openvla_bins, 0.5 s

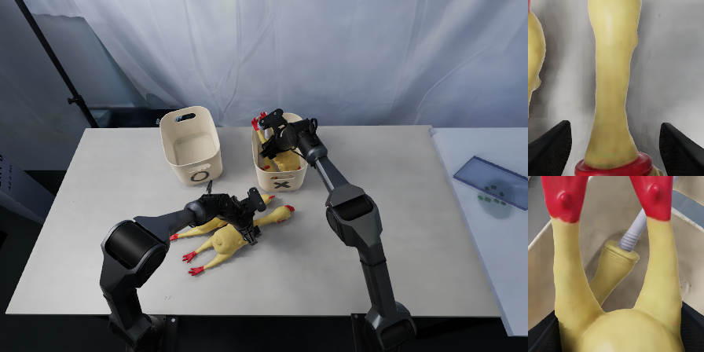R 41 -105 1008, -24 6 97, 80 -56 23, 78. L -34 154 960, 40 37 84, 41 75 -52, 63. Camera 929, -2 -54 -84

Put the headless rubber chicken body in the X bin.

128 135 144 124 127 128 96 131 130 134 128 129 128 160
